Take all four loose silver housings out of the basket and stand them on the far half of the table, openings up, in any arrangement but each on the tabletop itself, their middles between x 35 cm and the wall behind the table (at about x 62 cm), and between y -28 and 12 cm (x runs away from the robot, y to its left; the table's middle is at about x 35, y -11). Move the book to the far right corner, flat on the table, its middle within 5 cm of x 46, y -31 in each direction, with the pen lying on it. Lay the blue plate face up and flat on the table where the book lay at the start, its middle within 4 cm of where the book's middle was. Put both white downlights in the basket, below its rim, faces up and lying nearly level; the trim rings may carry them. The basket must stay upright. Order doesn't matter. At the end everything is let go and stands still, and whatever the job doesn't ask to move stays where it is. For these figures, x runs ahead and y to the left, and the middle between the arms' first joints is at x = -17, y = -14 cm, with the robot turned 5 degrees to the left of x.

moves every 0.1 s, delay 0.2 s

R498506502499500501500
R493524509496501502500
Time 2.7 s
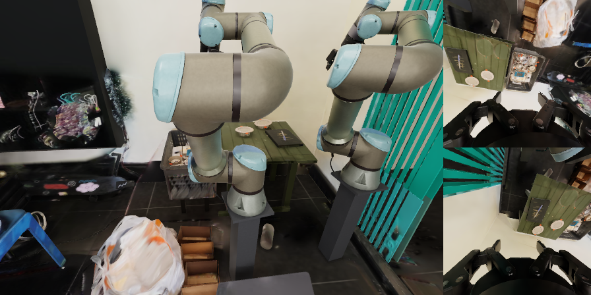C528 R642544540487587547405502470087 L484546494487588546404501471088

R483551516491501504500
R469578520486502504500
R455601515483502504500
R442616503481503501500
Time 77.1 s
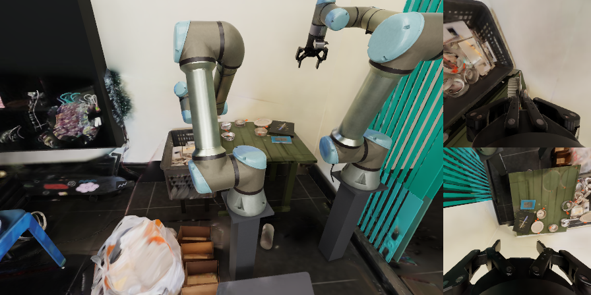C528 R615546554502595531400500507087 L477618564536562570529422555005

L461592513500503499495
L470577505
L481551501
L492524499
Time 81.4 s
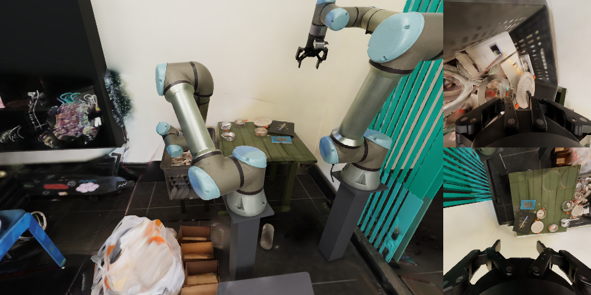C528 R615546554502595531400500507087 L452666559536568564533427559034

L500498500
L500498500
L500498500
hold
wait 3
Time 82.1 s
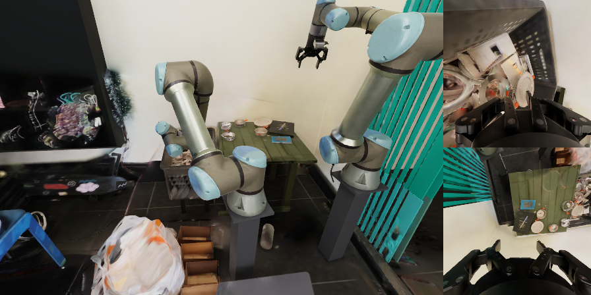C528 R615546554502595531400500507087 L452665559536568564533427559034

L504489503
L514462510500501500500
L529428516500503500500
L542403517500504500500
L548398511501505500500
L545411504501504499500
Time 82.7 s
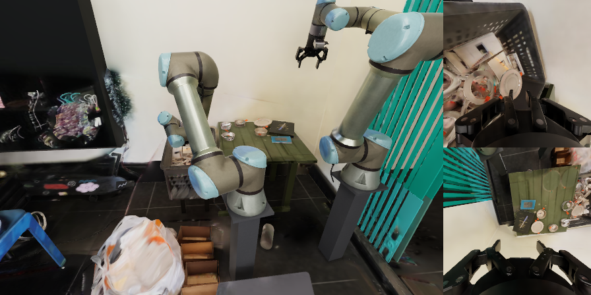C528 R615546554502595531400500507087 L461644563538568563535426558034

L532441499
L516474498
L505495499
hold
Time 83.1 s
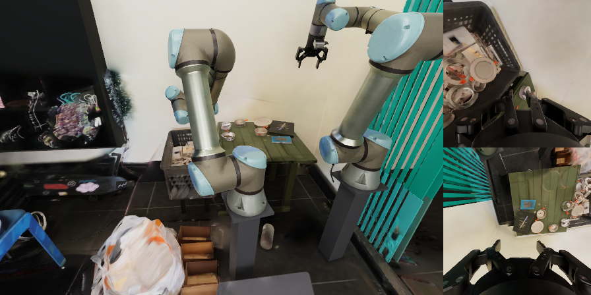C528 R615546554502595531400500507087 L473619564541567562536425556034

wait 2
L510503506500501500500
L538508521500504500500
L577516538501509500500
L615522548502512499500
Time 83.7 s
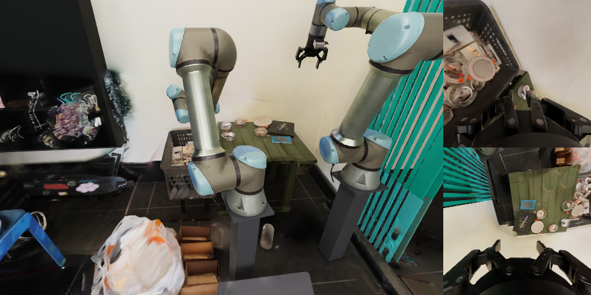C528 R615546554502595531400500507087 L478620566542567562537426556034

L640526545503514499500
L650527534502514498500
L644525520502513497500
L621520508502510497500
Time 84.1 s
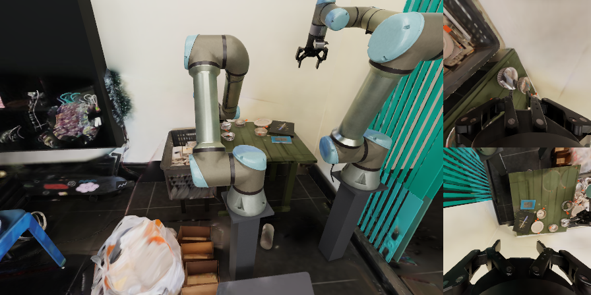C528 R615546554502595531400500507087 L525628582552564556545423546034

L580513501501507498500
L536506500500503499500
L508503500
hold
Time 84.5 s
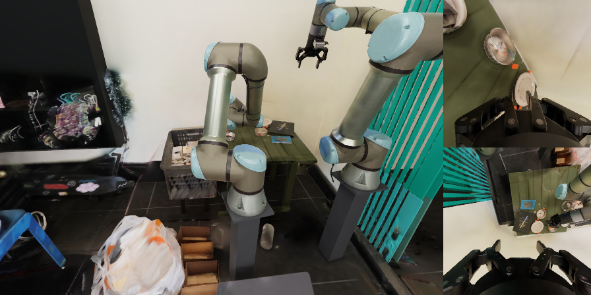C528 R615546554502595531400500507087 L558633584560562551547421540034

hold
hold
hold
hold
L503505502
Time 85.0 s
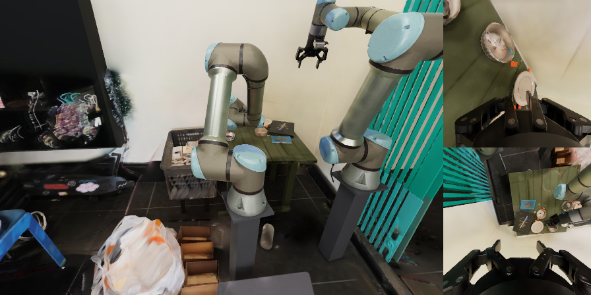C528 R615546554502595531400500507087 L558634584560562551547421541034

L506509504
L509513506
L506509504
L506508505
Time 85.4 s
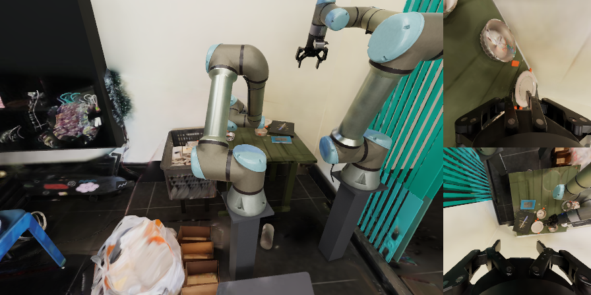C528 R615546554502595531400500507087 L560637585560562551546421541034

L507507507
L507507507
L505504505
L503502503
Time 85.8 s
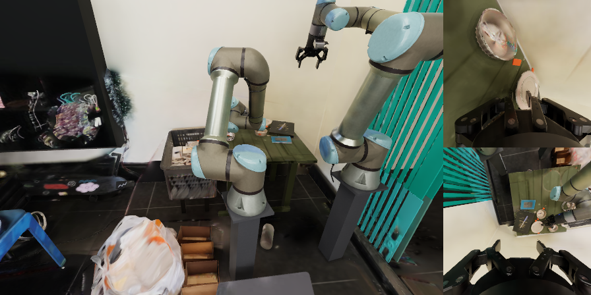C528 R615546554502595531400500507087 L563640587560562551546421541034

L502501502501500500466
L501501501501500500466
L500500500500500500468
L500501500499500500482
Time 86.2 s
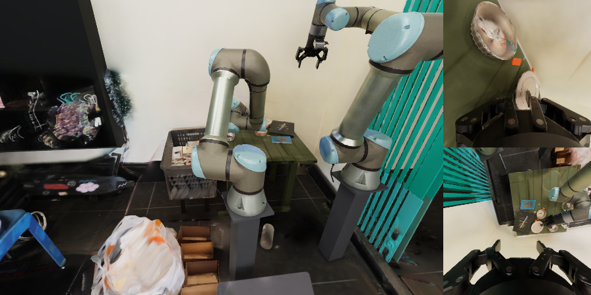C528 R615546554502595531400500507087 L563640588560561552546421540018

L500501500499500500482
L500501500500500500482
hold
hold
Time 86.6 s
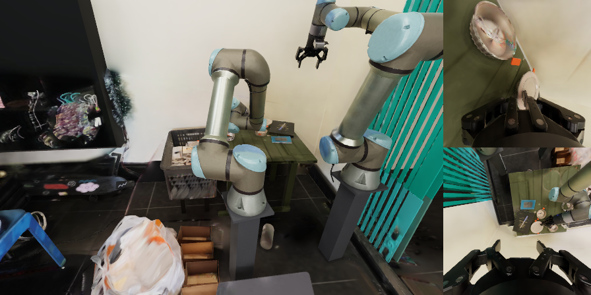C528 R615546554502595531400500507087 L563640588560561551546421540018

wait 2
L502496501
L504490503
L505485505
L506482506
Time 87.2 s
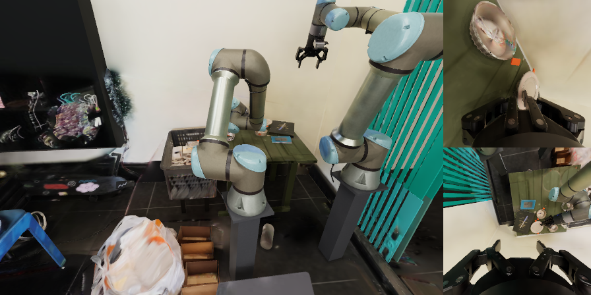C528 R615546554502595531400500507087 L564639589560562551546421541016

L505482505501500500485
L505484504501500500487
L505484504500500500488
L505483505500500500490
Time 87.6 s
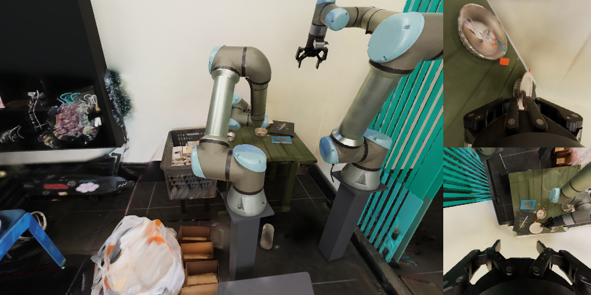C528 R615546554502595531400500507087 L565634590560562551547421541011

L506481506501500500490
L506482506501500500492
L506482505501500500493
L505484504501500500494
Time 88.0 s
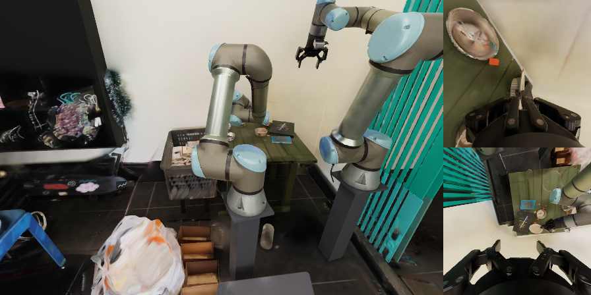C528 R615546554502595531400500507087 L567629591559562551547422541007

L503489503501500500495
L502494502
L501495501
L501495501
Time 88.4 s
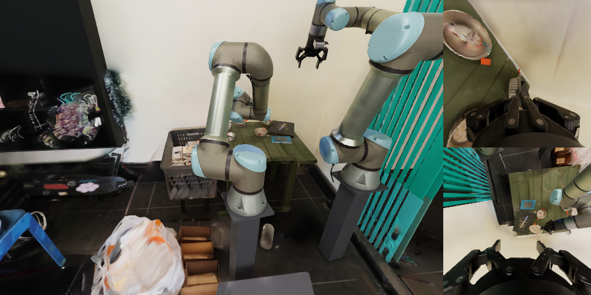C528 R615546554502595531400500507087 L568626592559562551547422541005

L500495501
L500497501
L500498501
hold
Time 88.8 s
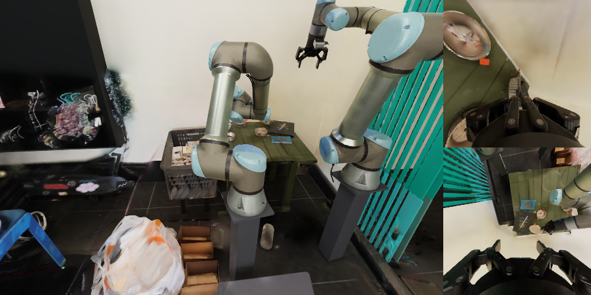C528 R615546554502595531400500507087 L568626592559562551547422541005

hold
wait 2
L490497498
L464491492499500501495
L427483480498499503495
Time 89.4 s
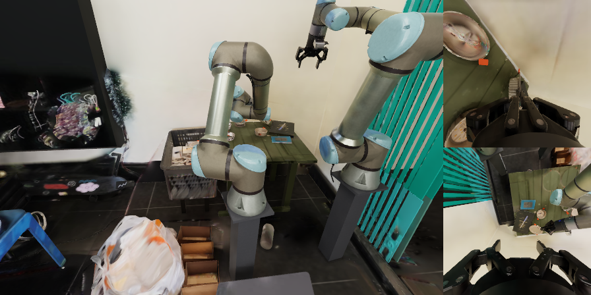C528 R615546554502595531400500507087 L566624592559562551547421540005

L395475465498499504495
L377469447498498503495
L372466429498498501495
L378466414499497500495
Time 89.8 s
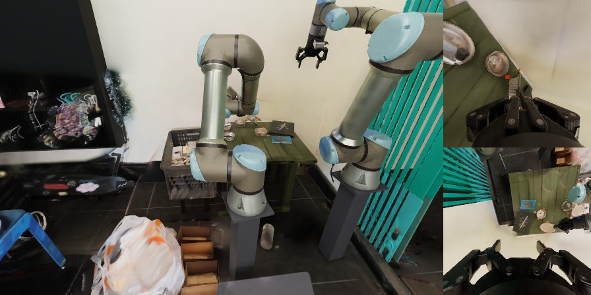C528 R615546554502595531400500507087 L534617581557565551549424542005

L392467406500497499495
L413470406502496498495
L435474414502496497495
L456481430502496497495
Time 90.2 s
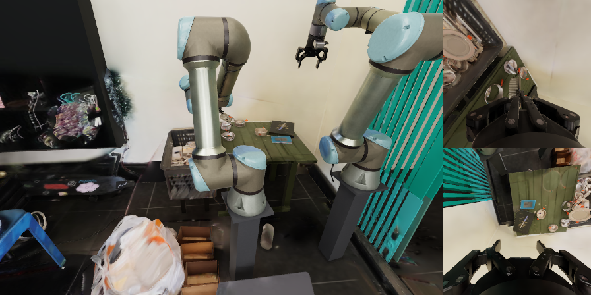C528 R615546554502595531400500507087 L493604548555565553547424545005

L476489456501498498495
L490496480
L498500495
hold
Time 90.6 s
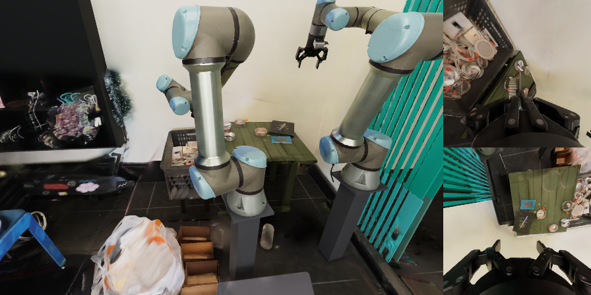C528 R615546554502595531400500507087 L482599529555562556543421544005

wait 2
L498507502
L491523508500499500495
L481545515500498500495
L474566518500496500495
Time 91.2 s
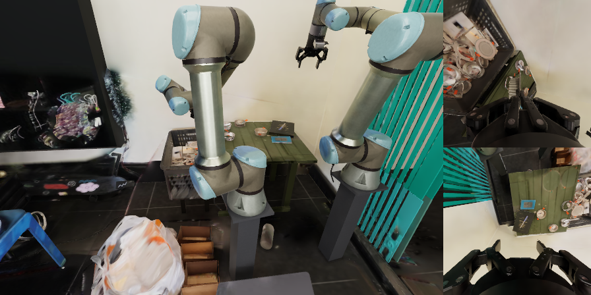C528 R615546554502595531400500507087 L481601530555562556543421544005

L471582516500496500495
L472592511500496500495
L475593504500496500495
L481585498500496499495
